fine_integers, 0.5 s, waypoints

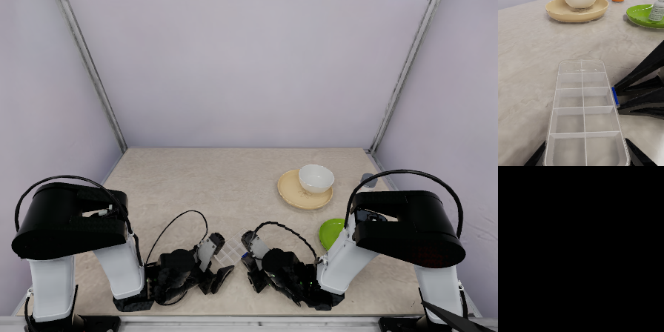R 189 6 14, 64 62 -45, -69 72 -1, 21. L 183 77 15, 63 -64 -44, -72 -69 -2, 66. Camera -175 0 653, 77 0 -63, 0 -100 0
18872,602,1375,-7822,19219,4688,2100,18349,7689,1482,21797,-9476,13673,6611

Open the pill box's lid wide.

18231,210,1596,-8911,21694,3904,1587,18544,7719,1387,21889,-9436,13788,6002
